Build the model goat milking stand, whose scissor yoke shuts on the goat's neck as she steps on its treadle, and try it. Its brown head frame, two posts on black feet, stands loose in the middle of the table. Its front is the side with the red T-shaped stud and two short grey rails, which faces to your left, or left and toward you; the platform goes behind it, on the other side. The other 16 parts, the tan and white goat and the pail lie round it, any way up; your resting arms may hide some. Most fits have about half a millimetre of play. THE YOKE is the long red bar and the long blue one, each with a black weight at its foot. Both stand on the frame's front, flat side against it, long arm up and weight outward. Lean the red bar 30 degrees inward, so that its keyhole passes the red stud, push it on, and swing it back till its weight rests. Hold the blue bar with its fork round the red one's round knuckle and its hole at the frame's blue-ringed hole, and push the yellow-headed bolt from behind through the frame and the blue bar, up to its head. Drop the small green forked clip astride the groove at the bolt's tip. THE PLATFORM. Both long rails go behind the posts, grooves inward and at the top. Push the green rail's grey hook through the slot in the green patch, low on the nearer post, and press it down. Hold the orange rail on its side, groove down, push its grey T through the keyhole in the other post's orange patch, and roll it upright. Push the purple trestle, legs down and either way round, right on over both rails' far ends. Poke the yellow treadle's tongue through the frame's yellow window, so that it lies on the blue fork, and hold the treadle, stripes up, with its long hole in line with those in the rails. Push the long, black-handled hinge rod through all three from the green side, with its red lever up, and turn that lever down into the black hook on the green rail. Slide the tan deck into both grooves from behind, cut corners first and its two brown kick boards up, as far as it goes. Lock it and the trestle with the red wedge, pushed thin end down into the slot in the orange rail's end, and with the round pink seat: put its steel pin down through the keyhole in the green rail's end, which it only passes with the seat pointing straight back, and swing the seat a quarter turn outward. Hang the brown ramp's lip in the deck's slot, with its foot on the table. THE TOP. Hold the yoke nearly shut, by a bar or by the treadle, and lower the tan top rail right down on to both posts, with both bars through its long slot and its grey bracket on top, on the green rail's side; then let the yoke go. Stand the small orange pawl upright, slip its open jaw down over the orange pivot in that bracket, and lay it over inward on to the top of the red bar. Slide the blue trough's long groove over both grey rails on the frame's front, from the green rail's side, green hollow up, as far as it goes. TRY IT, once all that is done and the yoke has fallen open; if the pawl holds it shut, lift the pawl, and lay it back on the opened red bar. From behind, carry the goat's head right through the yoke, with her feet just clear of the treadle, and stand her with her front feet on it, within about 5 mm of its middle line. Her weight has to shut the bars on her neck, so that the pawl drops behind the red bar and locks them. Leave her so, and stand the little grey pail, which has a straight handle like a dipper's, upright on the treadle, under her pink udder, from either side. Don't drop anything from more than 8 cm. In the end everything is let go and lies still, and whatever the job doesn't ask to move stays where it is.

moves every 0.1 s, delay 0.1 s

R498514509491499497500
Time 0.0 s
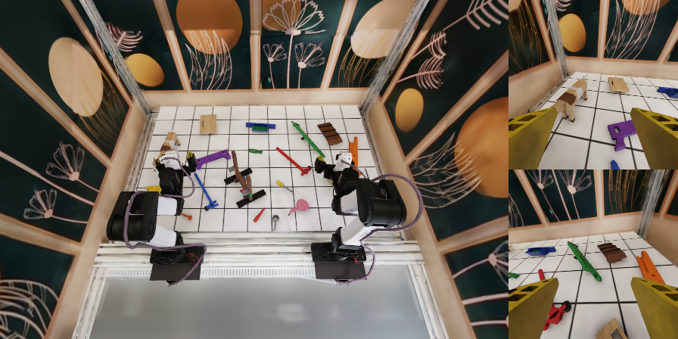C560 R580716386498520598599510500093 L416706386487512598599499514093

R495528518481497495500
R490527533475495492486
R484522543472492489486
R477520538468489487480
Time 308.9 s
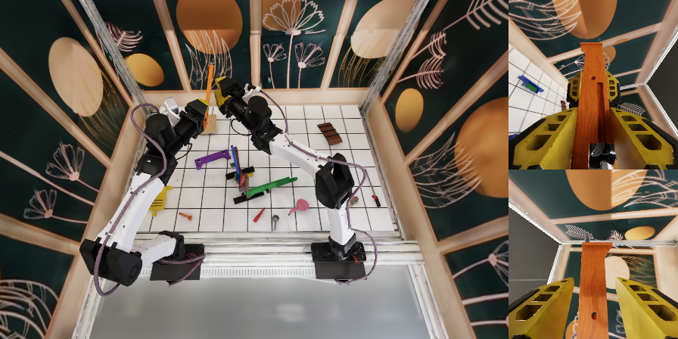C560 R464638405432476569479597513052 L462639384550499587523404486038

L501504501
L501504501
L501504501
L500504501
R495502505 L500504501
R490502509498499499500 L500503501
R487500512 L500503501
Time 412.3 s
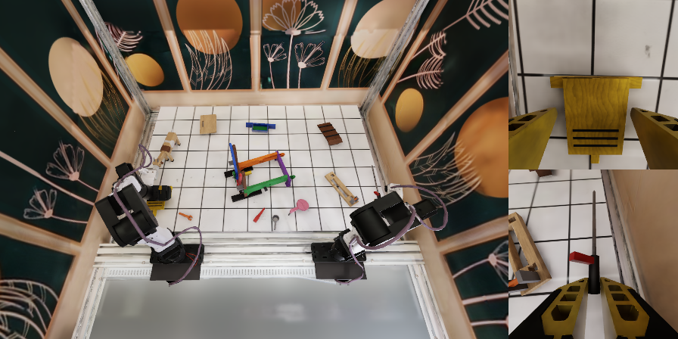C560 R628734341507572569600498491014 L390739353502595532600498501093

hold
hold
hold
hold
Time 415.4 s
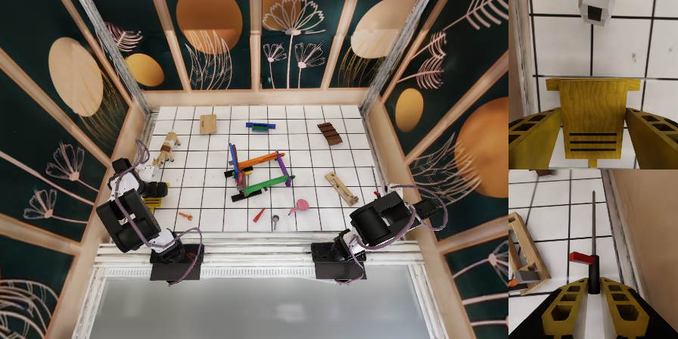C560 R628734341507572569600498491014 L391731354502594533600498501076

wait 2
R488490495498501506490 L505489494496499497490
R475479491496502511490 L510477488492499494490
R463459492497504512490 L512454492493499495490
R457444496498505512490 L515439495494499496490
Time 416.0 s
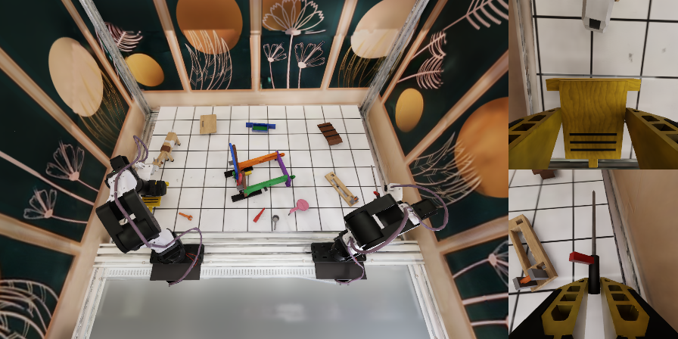C560 R625730340507573568600500490014 L391726354503595531600497501076

R457434505502505509490 L521432499497500497490
R458433511505506508490 L527432500499501496490
R459435516508505509490 L533437503502504496490
R461434520510505509490 L535438508504506496490
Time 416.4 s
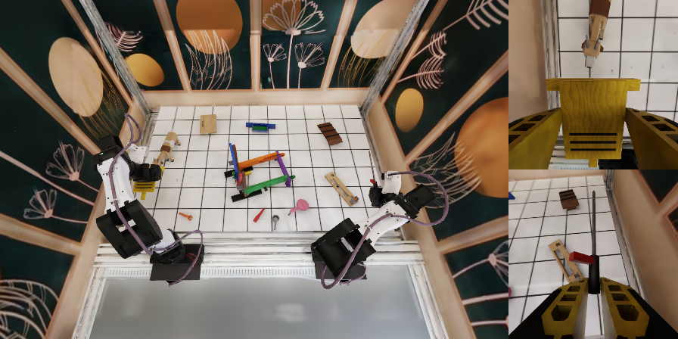C560 R613708344508568573600499490014 L394701359501594535600499498076

R462433522512505511490 L539439515510509497490
R461431522514504513490 L541438521514512497490
R458433519515504517490 L545439525518516496490
R457434517514503519490 L546438529520519496490
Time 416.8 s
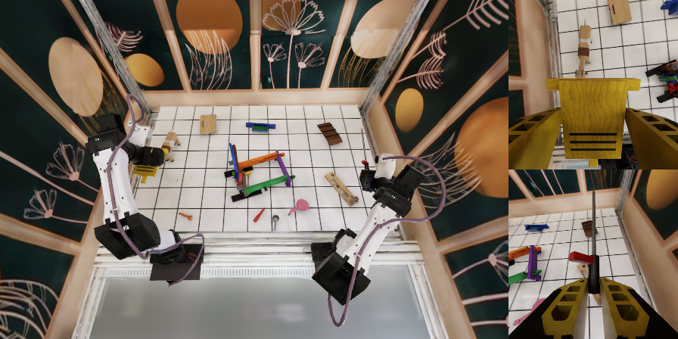C560 R597688352500556583600507495014 L405678365504588547599503487076

R453436513513502523490 L547437531523522496490
R451435511512501526490 L549438532524524496490
R448440505509500530490 L550441532525526497490
R445444502506500532490 L552440535527528499490
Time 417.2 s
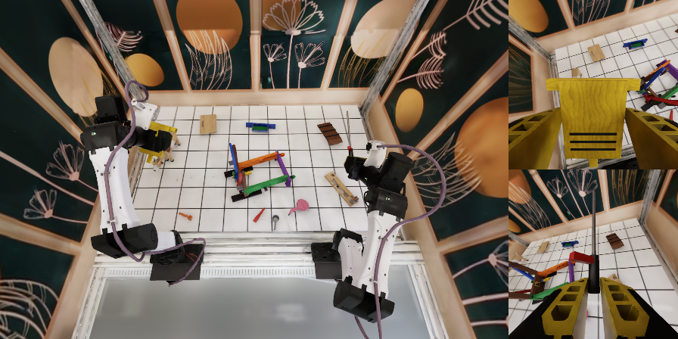C560 R577673356482547587595529504014 L419656372516574566595508468076

R445457497499500533490 L553438534529530500490
R446468494494500533490 L554433533532531501490
R452487490486503529490 L557432529533532501490
R454501486481504524490 L560431525534532502490
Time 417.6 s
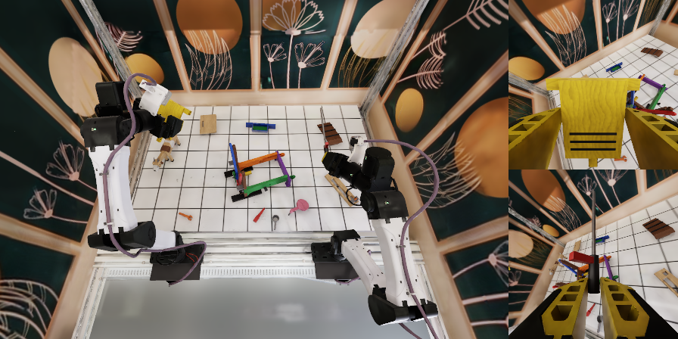C560 R553666352457543579581558512014 L435637378536556575583518447076

R459518481477505516490 L563435521533532502490
R464536478472505508490 L565438517533532502490
R473552474472506498490 L569453517528531502490
R480564471473506490490 L573465518523530502490
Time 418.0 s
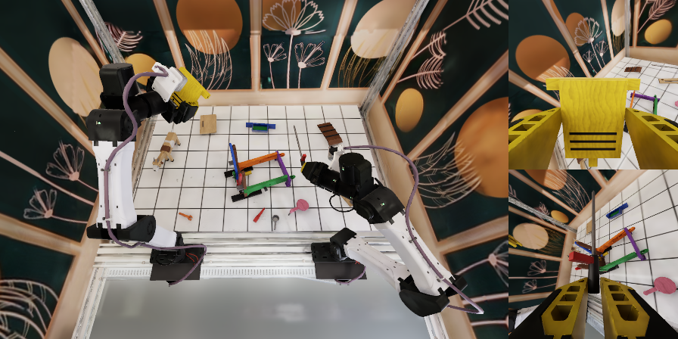C560 R535671341443552563569572504014 L454618380558535574564536432076

R491570467477507481490 L573495523511524502490
R500569467482507476490 L570519528500518503490
R513567468490506470490 L562544528490511506490
R523566470497505466490 L554555529486505508490
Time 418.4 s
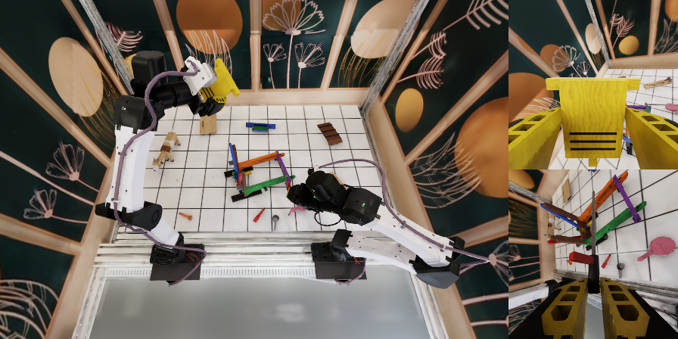C560 R528692326449574544580559492014 L478618383575532558544541420076

R534560475507502462490 L544568524481501511490
R541554480516499459490 L539573519479498513490
R541539491526494461490 L534577514478496515490
R537526500534489464490 L531580509478495516490
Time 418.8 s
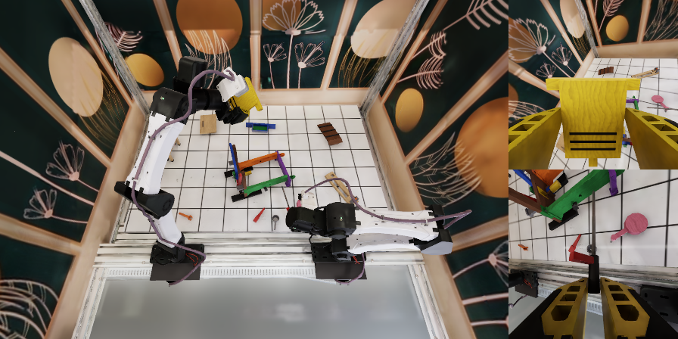C560 R532710313471587539595532499014 L492635387573549548536532412076

R515513505538484474490 L525582504478494518490
R494505505539479480490 L522585500478493520490
R476515509532482487490 L519590497478493522490
R466528513524487492490 L518593494479494524490
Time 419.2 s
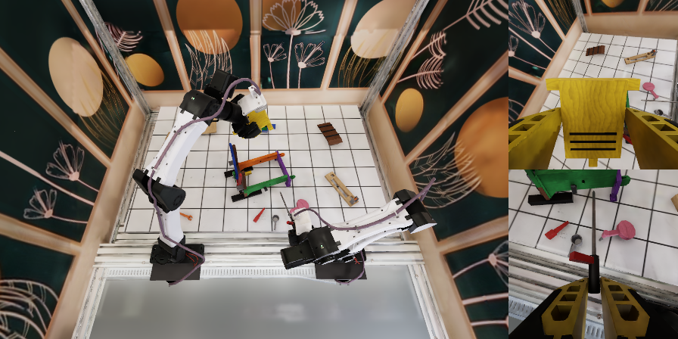C560 R536720307486582556597499525014 L501656386562569537534520408075

R477530518516493495490 L520592496483495521490
R489525520512498497490 L523591498486496519490
R499510519510500497490 L524591504491497513490
R505501516510500496490 L526590511496498507490
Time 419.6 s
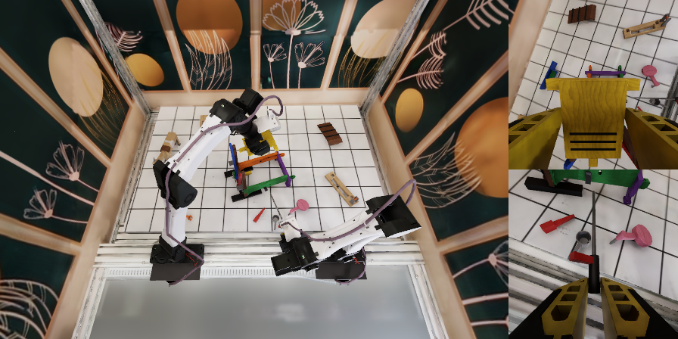C560 R531731310488575565593487533014 L507683381542588524532510406075

R505495514510500496490 L518587511499498503490
R506495514510500495490 L514582510501499500490
R506495513509500495490 L506568503499499501490
R505495513509500495490 L501552496498499501490
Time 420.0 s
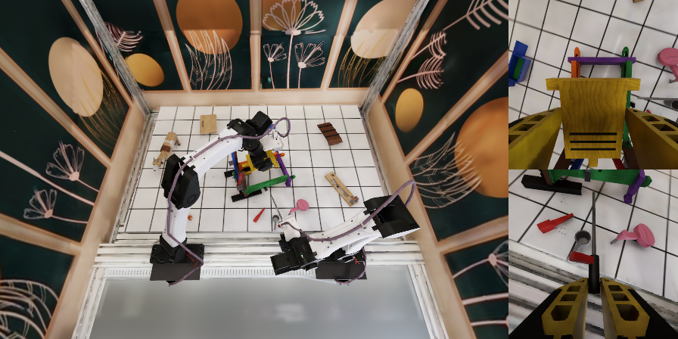C560 R531732310488575565593487533014 L508710379533593517532506405075

R505495513509500495490 L503530499
R505495513509500495490 L505519500
R505495511509500496490 L506510502
R504495509507499497490 L506508502
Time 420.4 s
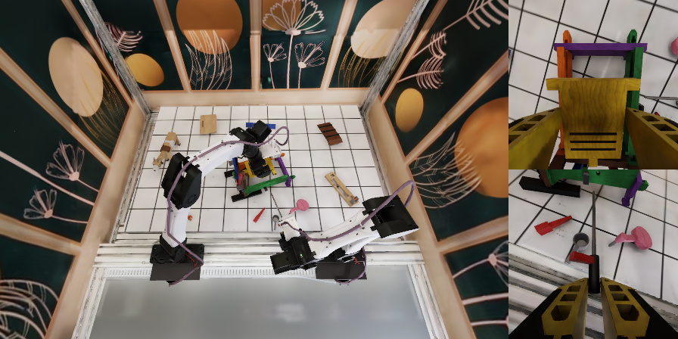C560 R531732311489573567593484533014 L507718378532594516532505405075

R504496506505500497490 L505509500
R505497504503500497490 L504510500
R505499502 L503509499
R504500501 L502506500
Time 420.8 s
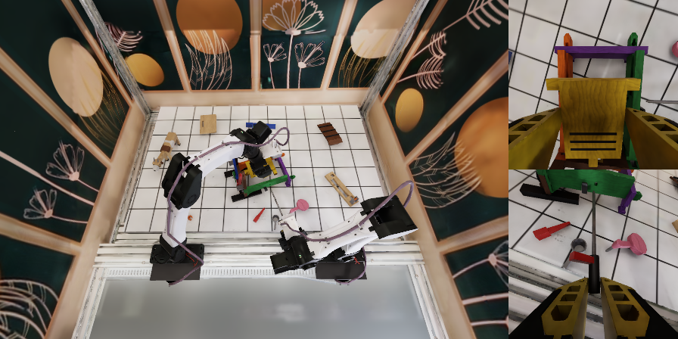C560 R531731313489570571593481532014 L508719378533593516532505406075

R502500500 L501504500
L501503500
L500503499
L499503499
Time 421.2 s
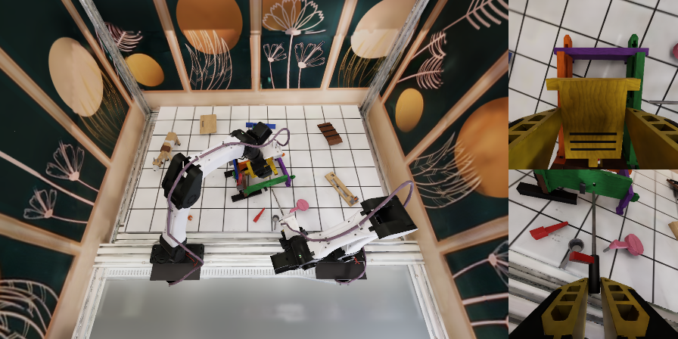C560 R532731314491569571592480532014 L509719378534593517533506406075

L499503499
L499503500
L499503500
L499502500
L499502500
L499502500
L499502500
L498503499500501502490
L496504498500501504490
L497504497500502504490
L498504496499502503490
L499504496499502502490
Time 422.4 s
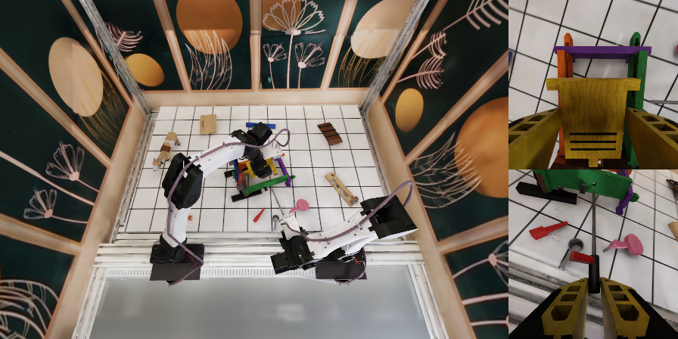C560 R532731314491569571592479532014 L508720378532593518533507406075

L499504497
L499505497
L499506497
L499506497
L499507497
L499506497
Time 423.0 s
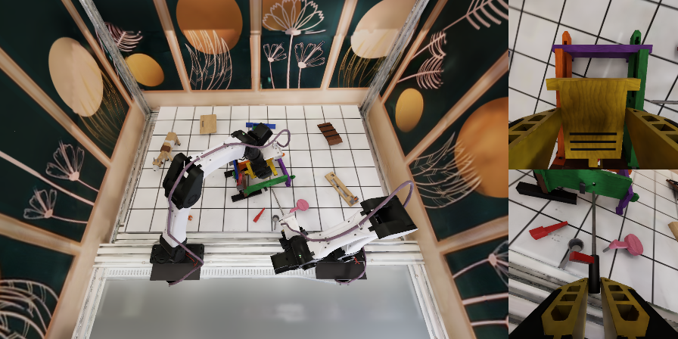C560 R532731314491569571592479532014 L508720378532593517533506406075

L499505497
L500503498
L501502499
hold
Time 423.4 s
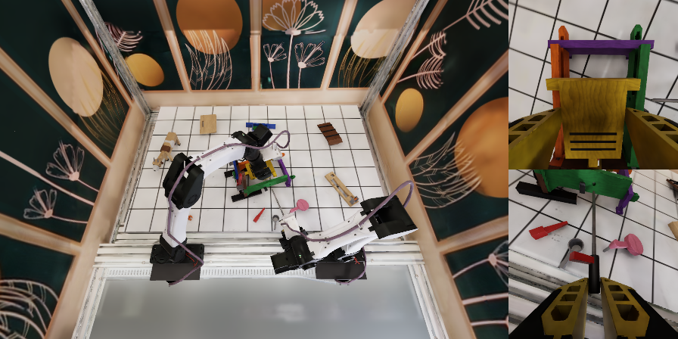C560 R532731314491569571592479532014 L508722377531594516533506406075

hold
hold
hold
hold
hold
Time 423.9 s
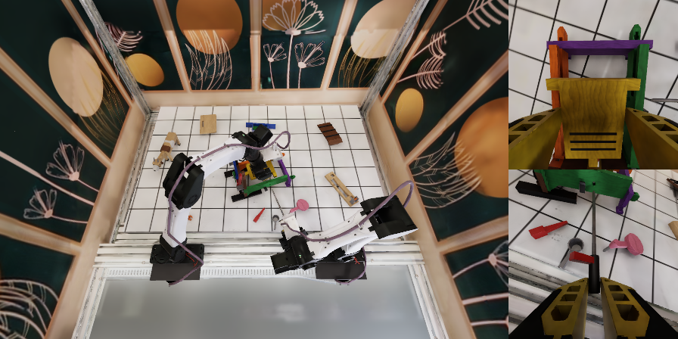C560 R532731313491570571592479532014 L508722377531594516532506405075

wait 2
L500500501
L501500499
L501500498
L502499497
L501499496
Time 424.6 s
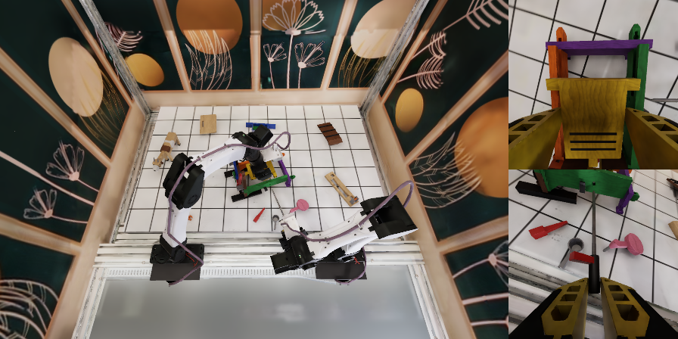C560 R532731313491570571592479532014 L508722377531594516531506405075

L501499497
L500498498
L501496499
L501496499
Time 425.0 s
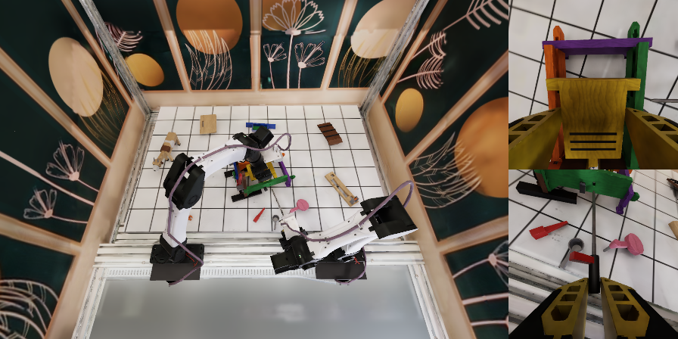C560 R532731313491570571593480532014 L508723376530594516530507405075

L502498500
L502501501
L501504500
L500508499
L499507498
L500504499
hold
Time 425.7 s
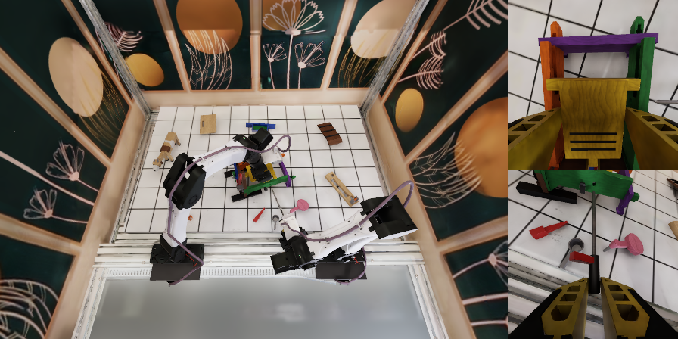C560 R532731313491570571593480532014 L508725376530594517530507405075

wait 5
L494502494495500504490
L488506488490500507490
L485507489487500510490
L483506491486500511490
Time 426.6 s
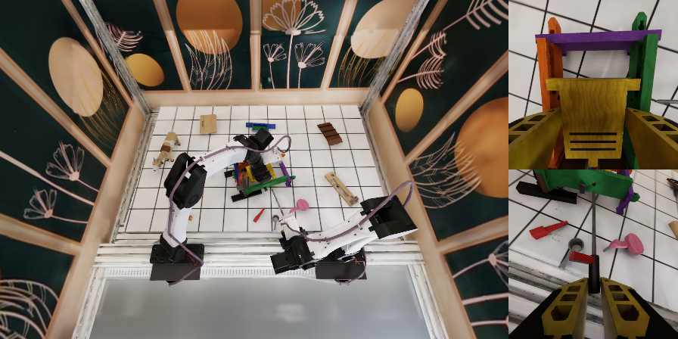C560 R532731313491570571593480532014 L508726376529595515530506405075

L482504492488500511490
L482503492491500510490
L482502492493500509490
L482503493494500509490
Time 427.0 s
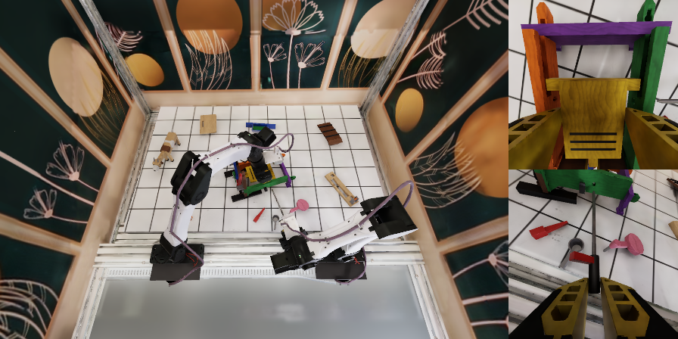C560 R532731313491570571593480532014 L508728376523597509530502405075

L482502493494500508490
L482502492494500508490
L482502492494500508490
L482502492494500508490
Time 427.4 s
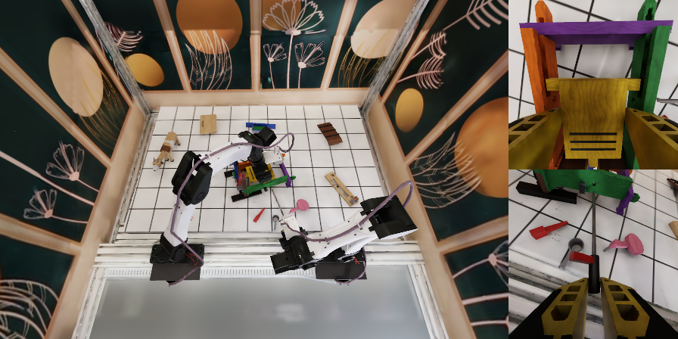C560 R532731313491570571593480532014 L508728376523597509530502405075

L483502492494500507490
L485501492495499506490
L493500495497500503490
L499499498
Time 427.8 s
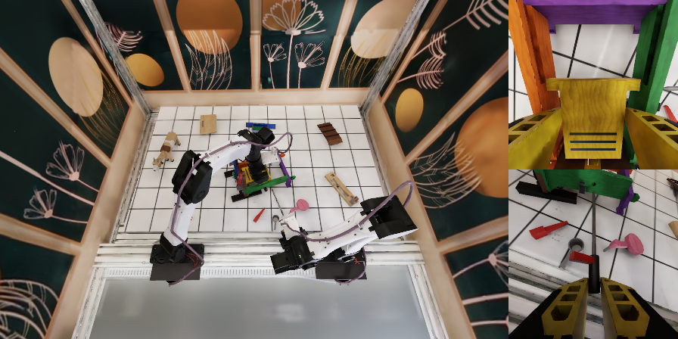C560 R532731313491570571593480532014 L503729375516599505530500405075

L502499499
L503499499
L503499500
L503499500
L503499500
L503499500
L503499500
L502499500
L502499500
hold
L502500499499500498490
L501500499
L500500500498500497490
hold
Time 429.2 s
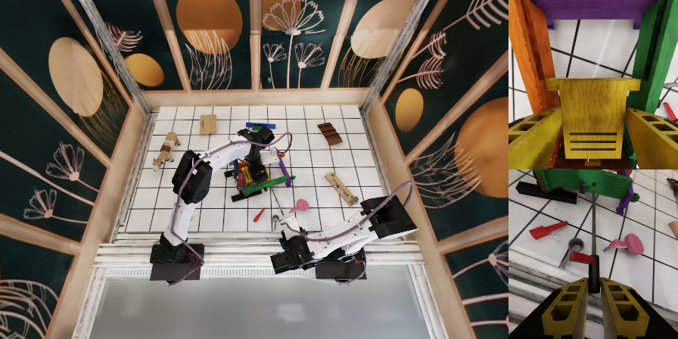C560 R532731313491570571593480532014 L502729374515599504530499405075

hold
hold
hold
hold
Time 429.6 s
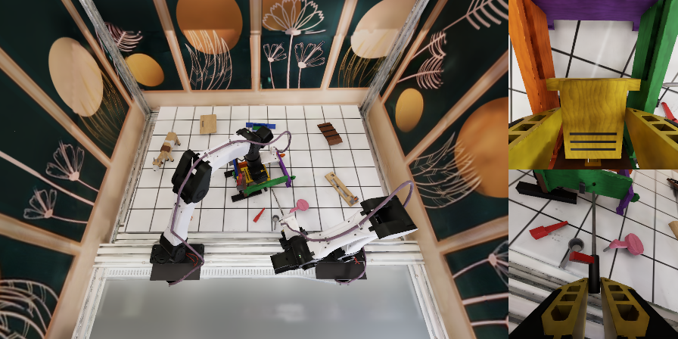C560 R532731313491570571593480532014 L502729374517599502531497405075

hold
R495499505499499501490
R490499509498499501490
R489499511498499501490
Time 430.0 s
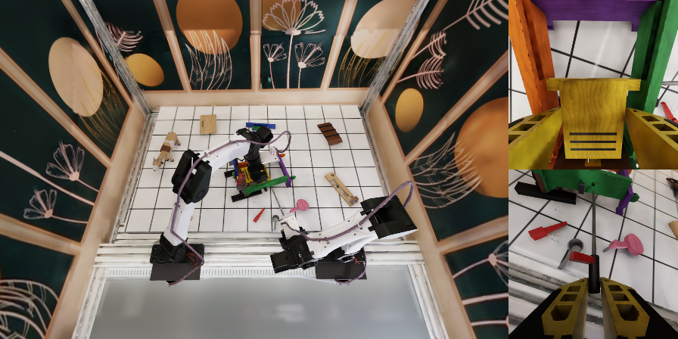C560 R532731315492570571593480531014 L502729374517599502530497405075

R490498508498499502490
R492497504498499502490
R494497502498499502490
R494496500498498503490
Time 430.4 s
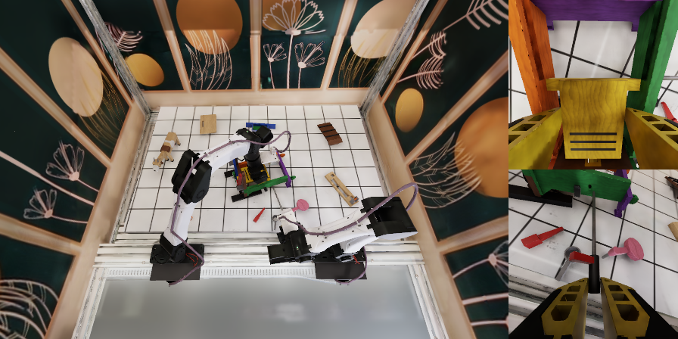C560 R531731318494570571594479529014 L502729374517598502530497405075

R494497499499498503490
R494497498499498503490
R495497498499498503490
R495497498499498502490
